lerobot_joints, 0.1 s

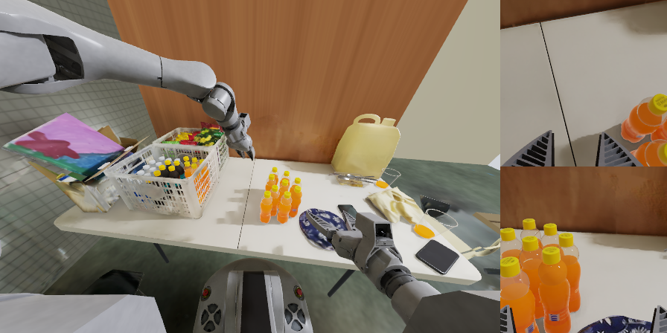R joints -144 3 8 -166 5 -24 7, 212 -252 184, 93 2 -37, 1 -100 -1, 119. L joints -51 34 121 -98 -142 34 33, 498 26 256, 51 -24 -83, -43 -90 0, 39. Base. Camera -117 23 600, 84 -1 -55, -1 -100 1
{"right_j1.pos": -143.7, "right_j2.pos": 3.5, "right_j3.pos": 8.3, "right_j4.pos": -166.5, "right_j5.pos": 5.1, "right_j6.pos": -24.3, "right_j7.pos": 6.6, "right_grip.pos": 99, "left_j1.pos": -50.6, "left_j2.pos": 34.4, "left_j3.pos": 121.2, "left_j4.pos": -97.9, "left_j5.pos": -142.0, "left_j6.pos": 34.2, "left_j7.pos": 33.4, "left_grip.pos": 33, "forward.pos": 0.0, "left.pos": 0.0, "turn_left.pos": 0.0}

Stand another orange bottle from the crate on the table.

{"right_j1.pos": -143.7, "right_j2.pos": 3.5, "right_j3.pos": 8.3, "right_j4.pos": -166.5, "right_j5.pos": 5.1, "right_j6.pos": -24.3, "right_j7.pos": 6.6, "right_grip.pos": 99, "left_j1.pos": -52.1, "left_j2.pos": 38.8, "left_j3.pos": 122.4, "left_j4.pos": -100.5, "left_j5.pos": -140.0, "left_j6.pos": 34.8, "left_j7.pos": 32.7, "left_grip.pos": 34, "forward.pos": 0.0, "left.pos": 0.0, "turn_left.pos": 0.0}
